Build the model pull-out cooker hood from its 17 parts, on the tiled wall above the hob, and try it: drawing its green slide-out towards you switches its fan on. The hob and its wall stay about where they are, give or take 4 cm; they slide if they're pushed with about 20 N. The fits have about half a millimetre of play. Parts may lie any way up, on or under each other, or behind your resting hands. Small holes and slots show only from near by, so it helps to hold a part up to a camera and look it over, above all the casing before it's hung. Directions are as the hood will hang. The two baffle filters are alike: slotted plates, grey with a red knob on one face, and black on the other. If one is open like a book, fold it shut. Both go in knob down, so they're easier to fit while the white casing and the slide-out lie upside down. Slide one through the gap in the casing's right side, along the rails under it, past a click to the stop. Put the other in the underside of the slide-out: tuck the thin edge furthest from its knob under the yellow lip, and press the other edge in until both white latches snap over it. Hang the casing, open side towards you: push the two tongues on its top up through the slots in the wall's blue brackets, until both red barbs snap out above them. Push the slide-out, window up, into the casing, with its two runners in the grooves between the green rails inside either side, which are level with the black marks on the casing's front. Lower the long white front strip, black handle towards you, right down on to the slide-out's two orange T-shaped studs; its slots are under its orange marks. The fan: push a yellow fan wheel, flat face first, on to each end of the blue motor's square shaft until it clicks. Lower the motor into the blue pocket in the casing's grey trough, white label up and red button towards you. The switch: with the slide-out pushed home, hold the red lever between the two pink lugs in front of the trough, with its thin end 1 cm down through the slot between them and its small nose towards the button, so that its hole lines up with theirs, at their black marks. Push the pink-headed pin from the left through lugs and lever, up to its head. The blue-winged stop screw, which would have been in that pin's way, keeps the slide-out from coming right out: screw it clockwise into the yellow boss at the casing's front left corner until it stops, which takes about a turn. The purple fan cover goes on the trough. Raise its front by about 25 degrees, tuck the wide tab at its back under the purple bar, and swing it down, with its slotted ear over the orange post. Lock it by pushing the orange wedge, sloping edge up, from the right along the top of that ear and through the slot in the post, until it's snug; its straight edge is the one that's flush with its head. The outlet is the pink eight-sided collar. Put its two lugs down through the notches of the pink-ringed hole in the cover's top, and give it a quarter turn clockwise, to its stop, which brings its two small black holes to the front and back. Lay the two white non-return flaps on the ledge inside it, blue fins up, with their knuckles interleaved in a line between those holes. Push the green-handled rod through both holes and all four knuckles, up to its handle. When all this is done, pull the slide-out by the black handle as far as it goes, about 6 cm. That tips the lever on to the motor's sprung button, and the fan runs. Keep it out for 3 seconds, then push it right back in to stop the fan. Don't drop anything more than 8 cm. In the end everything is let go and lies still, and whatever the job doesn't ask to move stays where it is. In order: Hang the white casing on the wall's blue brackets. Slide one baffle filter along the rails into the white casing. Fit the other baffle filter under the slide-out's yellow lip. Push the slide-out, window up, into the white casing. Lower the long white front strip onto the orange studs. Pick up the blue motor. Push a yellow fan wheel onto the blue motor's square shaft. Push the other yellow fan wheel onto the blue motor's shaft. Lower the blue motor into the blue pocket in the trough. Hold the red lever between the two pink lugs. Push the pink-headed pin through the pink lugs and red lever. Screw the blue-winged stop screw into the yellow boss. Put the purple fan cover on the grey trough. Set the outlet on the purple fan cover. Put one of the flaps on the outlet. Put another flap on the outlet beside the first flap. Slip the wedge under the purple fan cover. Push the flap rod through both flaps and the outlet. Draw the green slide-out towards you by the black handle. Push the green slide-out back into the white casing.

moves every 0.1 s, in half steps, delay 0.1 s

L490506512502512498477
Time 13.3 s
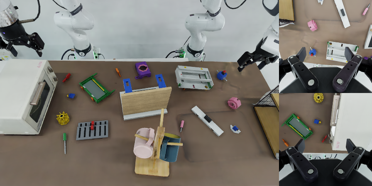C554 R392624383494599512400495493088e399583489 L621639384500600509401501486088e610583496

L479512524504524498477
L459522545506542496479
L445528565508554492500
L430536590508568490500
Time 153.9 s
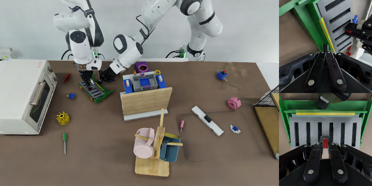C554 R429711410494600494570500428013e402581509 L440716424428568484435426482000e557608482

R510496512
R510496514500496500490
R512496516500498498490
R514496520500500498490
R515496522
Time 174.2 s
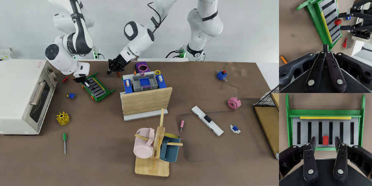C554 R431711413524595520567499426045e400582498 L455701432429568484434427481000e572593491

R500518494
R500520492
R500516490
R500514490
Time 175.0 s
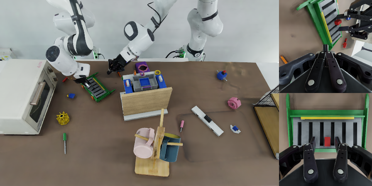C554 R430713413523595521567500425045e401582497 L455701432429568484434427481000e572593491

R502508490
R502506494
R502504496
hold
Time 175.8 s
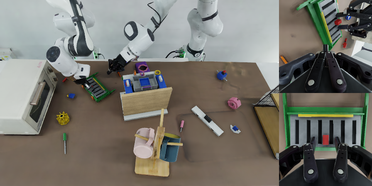C554 R430714412523595520567499426045e401582496 L455701432429568484434427481000e572593491

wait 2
R502502500
R500504502
R498504504
R498506504
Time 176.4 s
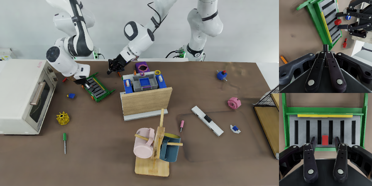C554 R430714412524595520567499426045e401582496 L455701432429568484434427481000e572593491

R500506502
R500508500
R502508498
R504504498
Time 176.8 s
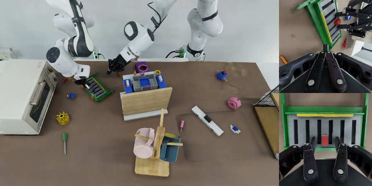C554 R430715412524595520567499426045e401582495 L455701432429568484434427481000e572593491

R502502500
R500502502
R500504504
R498504504
R500506502
R500508500
R500510500
R498510500
R498510502
R498510502
R498510502
R498510502
R498510502
R498510502
R498510502
R498510502
R498510502
R498510502
R498510502
R498510502
R498510502
R500504502
R500496504
R500496504
R500496504
R500496504
R500496504
R500496504
R500496504
R500496504
R500496504
R500496504
R500496504
R500496504
R500496504
R500496504
R500496504
R500496504
R500496504500500500460
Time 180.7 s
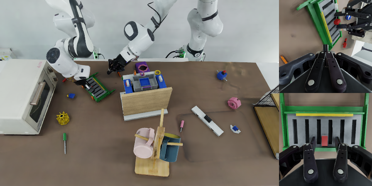C554 R430715412524595520567498426045e401582495 L455701432429568484434427481000e572593491

R500496504500500500460
R500496504500500500460
R500498506502500500474
R500498508502500500487
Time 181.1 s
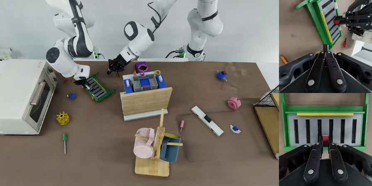C554 R430715411524595519567498425013e401582495 L455701432429568484434427481000e572593491

R500498508502500500487
R500498508502500500487
R500498508
R500498508
R500498508
R500498508
R500498508
R500498508
R500498508
R500498508
R500498508
R500498508
R500498506
R500498506
R500498504
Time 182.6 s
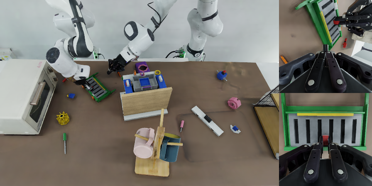C554 R430715412524595520567499426013e401582495 L455701432429568484434427481000e572593491

hold
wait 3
R498488500
R498480500
R500464498 L500500498
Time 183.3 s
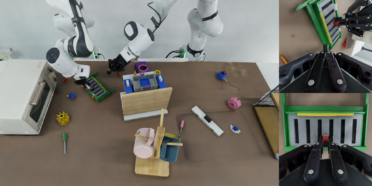C554 R431715413524595521567499426013e401582495 L455701432429568484434427481000e572593491

R498450492
R498420486
R498396482496504502490 L500502498
R503366478502510504490 L522500513500498498540
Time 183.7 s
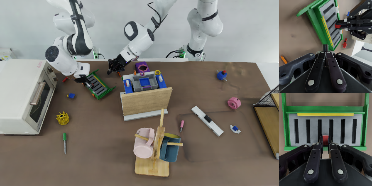C554 R431711415526594523567500426013e400582498 L455701432429568484434427481000e572593491

R503348478506516508490 L543498529500498498540
R511336476516524510490 L579488550498500496540
R517332476522532513490 L605474566496502494537
R527336477530540515490 L626456575496502492524
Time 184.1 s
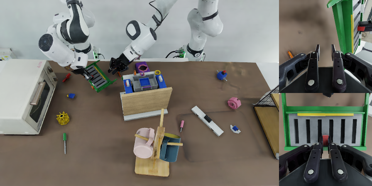C554 R435691417528592528561506421013e399581506 L461701435430569483434428479035e576591494

R537342477536544517490 L636442581496502492511
R551348477542550517490 L638430581496500490500
R565352475548556515490 L636424577496502488500
R579360472552562513490 L628420571496502488500
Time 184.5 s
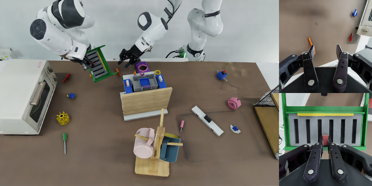C554 R440668419529587540541527413013e399581506 L478694445433572482431431480053e591584506

R583368470556564511490 L622418567496502488500
R585378468558566511490 L623410561494502486500
R585382470560566513490 L625402553492500484500
R585388472562568513490 L627392541490498482500
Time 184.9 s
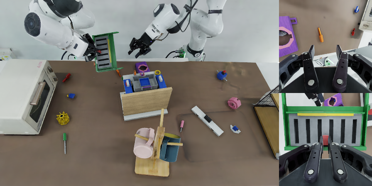C554 R452648421540575553510554416013e400581500 L494682455437576484427435480053e613583525

R585392474562568513490 L627384533488496480500
R585398478560568513490 L623378527487496478500
R584402482560566513490 L618376523485496478500
R584406486560566513490 L610372515485494476500
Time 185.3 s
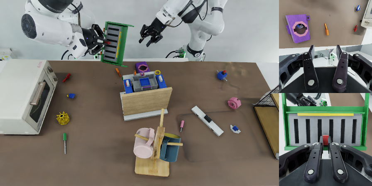C554 R465633421556560558480577440013e401582495 L510665461443581485421441482053e630594550

R584410488560568513490 L600368506485494476500e512582600
R584416490560568513490 L590360498487494474500e488556572
R584422492558572513490 L582356490487492472500
R584430498558574513490 L576352480487492470500
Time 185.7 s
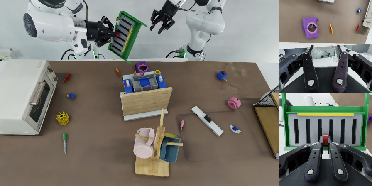C554 R478621421570545556461589477013e401582497 L525647465451585482416449484053e636607566

R584436500558574513490 L569350474487492470500
R582444504558576513490 L559348465487492468500
R582450504558576511490 L551346457489492468500
R580460504558576511490 L531344441491492464500
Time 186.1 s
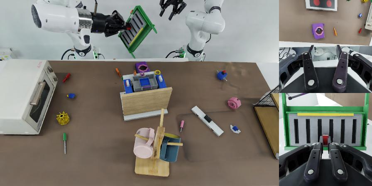C554 R493612422585535539454585525013e401581510 L538623466463590476410459486053e631607567

R578468504560574511490 L516344424493492462500
R574486502558574511490 L484354398495492462500
R570498502556572509490 L459366377495492462500
R556518499546562507490 L423398360497494464500
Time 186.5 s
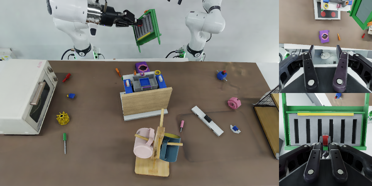C554 R504610423592533521461570560013e401582521 L542605461475593472406470486053e625600561

R542532497538552505490 L399426352497494468500
R522536493526538503490 L381462353499496474500
R512534488518528500490 L377486357498496480500
R504512484510520496490 L385504375498496486500
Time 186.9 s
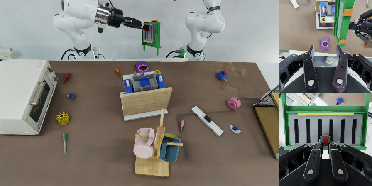C554 R511620425593536506474554580013e401584530 L528596443489595470402484485053e610587540

R504490484504514496490 L395512388498496490500
R504474486500510496490 L422518408496496494500
R506466488498508496490 L446524423494498498500
R508466488498508496490 L467512441494498500500
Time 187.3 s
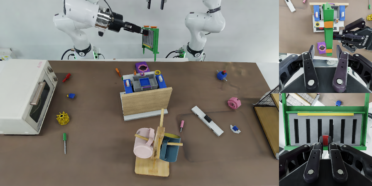C554 R510623425593536505476552582013e401584531 L518601434493596472402488484053e603583527

R508466488498508496490 L481502454492498500500
R508468490498508496490 L487494462490496498500
R508476494 L487492464490496498500
R506486496 L487494466490496498500
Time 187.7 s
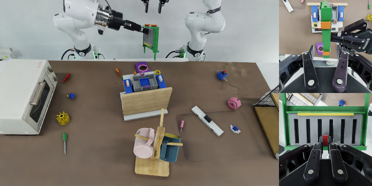C554 R511620424594534502480552583013e401584531 L516603432493596473402488484053e602582524

R502496498 L487494466492498500500
R502502496 L489494470494498500500
R500504496 L491496476
R500504496 L492498484
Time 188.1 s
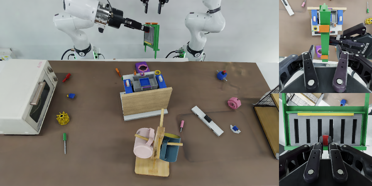C554 R511618424594534500481553583013e401584532 L516602429494595469402488484053e601582524

R500504496 L492500492
R500504498 L496500498
R500504498
R500504498 L502498504
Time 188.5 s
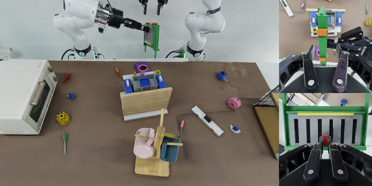C554 R511618424594534500481553583013e401584532 L514602426494595469402488483053e600582522

R500504498 L502498506
R500504498 L504500506
R500504498 L504502504
L504502504
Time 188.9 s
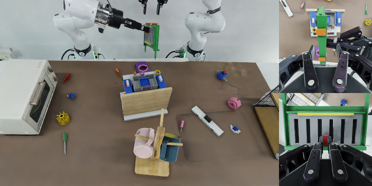C554 R511619424594534501481553583013e401584532 L514601427493595469402488484053e600582522

L504502504
L504502504
L504502504
L504502504
L506518500
L508534494
L510544492502502500500
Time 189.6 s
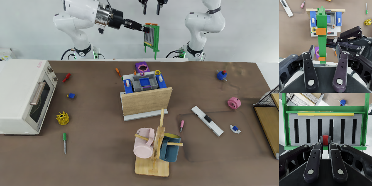C554 R511619423594534501481552583013e401584532 L514602427494595469402488483053e600582522

L508546488
L506542488
L502536490
L502530494
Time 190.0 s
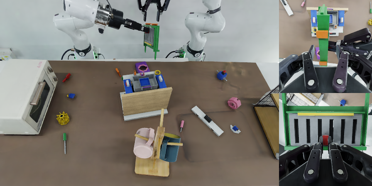C554 R511619423594534501481552583013e401584532 L515609424495596471402490483053e600582522

L502524496
L504516500
L506508502
L506502504
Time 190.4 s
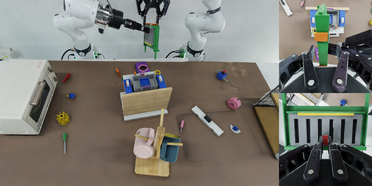C554 R511619423594534501481553583013e401584532 L514612423495596471402490483053e600582522

L506498504
L504498504
L504500504
L504500506
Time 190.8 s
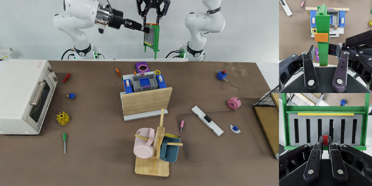C554 R511619423594534501481553583013e401584532 L514612423495595470402489483053e601582522

L502502508
L498502508
L496502506
L496502502
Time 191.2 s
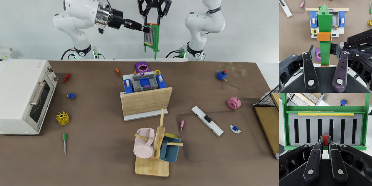C554 R511619423594534501481553583013e401584532 L515612424494595469402488484053e602582524

L496500500
L496500498
hold
hold
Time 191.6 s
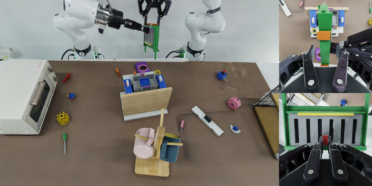C554 R511619423594534501481553583013e401584532 L515613424493595470402488484053e602582525

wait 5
L496500498500500500460
L496500498500500500460
L496500498500500500460
L498500498500500500467
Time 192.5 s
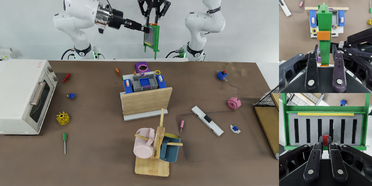C554 R511619423594534501481553583013e401584532 L515613424493595470402488484029e602582525

L496500498500500500477
L496500498500500500477
L496500498500500500477
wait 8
R502500502500498500514
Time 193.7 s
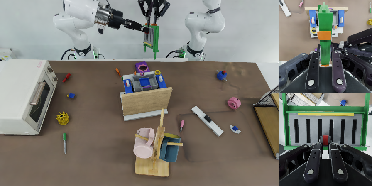C554 R511619423594534500481553583013e401584532 L515613424493595470402488484024e602582524

R502500502500498500509
R502500502500498500509
R502502502
R504502504 L502496498
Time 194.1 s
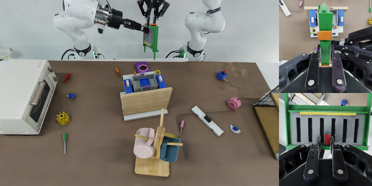C554 R511618423594533500481553583022e401584532 L514613424493595470402488485024e602582524

R504502504 L502496498
R504502504 L502496498
R504502504 L502496498
R504502504 L502496498
R504502504 L502496498
R504502504 L502496498
R504502504 L502496498
R504504504 L502498496
R504504504 L502498496
R504504504 L502498496
R504504504 L502498496
R504504504 L502498496
R504504504 L502498496
R504504504 L502498496
R504504504 L502498496
R504504504 L502498496
R504504504 L502498496
R504504504 L502498496
R492500502
R482496502 L500498498
R466490501
R450484499 L502502500
R420476494496500504500 L502508500
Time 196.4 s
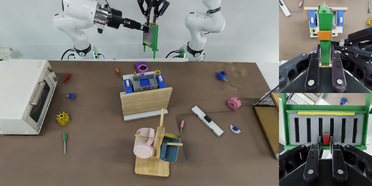C554 R509617424595532503480552583022e400584532 L514611424492595469402487485024e601582524

R392470492494502508500 L504512502
R362480485486496518500 L502524510498504486490
R346494478481490528500 L500534520495508476490
R333518470475480539500 L493550536489514460490
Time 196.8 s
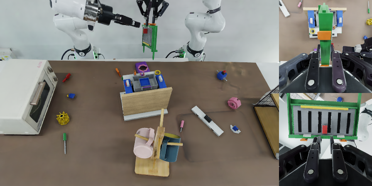C554 R498613425593535508473554580022e398585533 L513613423493595469402488486024e601582523

R327534460469472547500 L491564548487518452490
R325546452467468553500 L487582562483524440490
R329554442465464557500 L486594566480526432490
R331558438465460559500 L484604570476530425490
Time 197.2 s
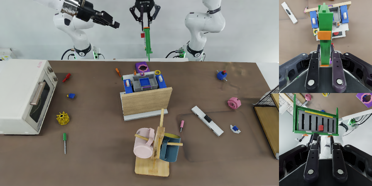C554 R474616424581556515448557564022e398584531 L509622429511592461401511496024e598582522

R331560436465458559500 L482610572476530421490
R329562436465456561500 L480612570476532419490
R327560438465454561500 L478612566476530419490
R333558442465456561500 L477614557476532419490
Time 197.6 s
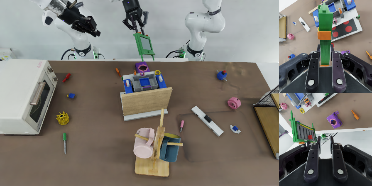C554 R452625419556581519420547536022e398582523 L504639440536575445412548508024e591583515

R339554448465458559500 L473618553476530419490
R351548455467462553500 L469622549478530419490
R363544459467464551500 L467624547476530417490
R379540459469470545500 L467618541476530419490
